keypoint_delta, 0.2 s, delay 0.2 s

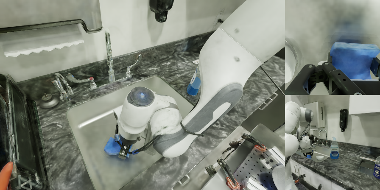R -28 596 268, -13 99 5, -24 2 -97, 63. Camera 492, 5 70 71, 100 -8 0

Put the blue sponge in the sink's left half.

R491527504482499466503498543
